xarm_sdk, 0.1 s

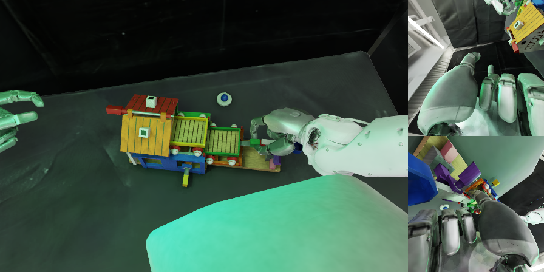R 437 -121 88, 1 44 -90, -100 6 2, 13, tips -43 -84 195, -42 -104 195, -25 -78 97, -5 -81 92, 14 -86 82. L 479 312 312, -2 -99 -13, 83 6 -56, 39, tips -49 71 197, -48 118 197, -27 76 99, -5 78 94, 13 84 84. Camera 159 60 799, 41 -7 -91, -17 -98 0
right.set_servo_cartesian([437.2, -120.7, 88.2, 178.6, 25.8, -94.1])
right.set_gripper_position(116)
right.move_thumb(-42.5, -83.6, 195.2)
right.move_index(-41.6, -104.3, 195.3)
right.move_middle(-25.2, -78.0, 96.9)
right.move_ring(-4.7, -80.9, 91.5)
right.move_little(13.6, -86.3, 81.7)
left.set_servo_cartesian([478.6, 312.5, 312.2, -103.3, 55.1, 168.1])
left.set_gripper_position(346)
left.move_thumb(-49.2, 71.0, 196.9)
left.move_index(-48.0, 118.1, 197.1)
left.move_middle(-26.5, 76.1, 98.6)
left.move_ring(-5.5, 78.4, 94.0)
left.move_little(12.8, 84.2, 83.9)

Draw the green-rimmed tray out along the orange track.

right.set_servo_cartesian([437.1, -120.7, 88.2, 178.6, 25.8, -93.7])
right.set_gripper_position(153)
right.move_thumb(-44.0, -80.9, 196.5)
right.move_middle(-25.2, -78.1, 96.8)
left.set_servo_cartesian([478.5, 312.5, 312.1, -103.5, 55.1, 168.0])
left.set_gripper_position(359)
left.move_thumb(-48.9, 71.7, 196.7)
left.move_index(-48.0, 117.9, 197.1)
left.move_little(12.8, 84.3, 83.8)
